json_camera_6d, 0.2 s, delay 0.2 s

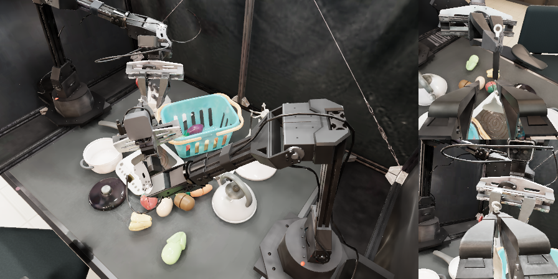R -159 -84 683, -25 -85 47, 96 -26 4, 8. L -148 -91 739, -5 95 -31, -100 -5 0, 32. Camera 730, 0 -70 -72
{"right": {"position": [-0.159, -0.084, 0.683], "rotation": [-0.089, -0.461, -0.883, 0.964, -0.263, 0.040], "gripper": 0.008}, "left": {"position": [-0.148, -0.091, 0.739], "rotation": [0.012, -0.309, -0.951, -0.999, -0.049, 0.003], "gripper": 0.032}}

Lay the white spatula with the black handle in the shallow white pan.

{"right": {"position": [-0.158, -0.084, 0.685], "rotation": [-0.093, -0.463, -0.882, 0.965, -0.261, 0.035], "gripper": 0.000}, "left": {"position": [-0.153, -0.086, 0.722], "rotation": [-0.017, -0.330, -0.944, -0.999, -0.035, 0.030], "gripper": 0.032}}
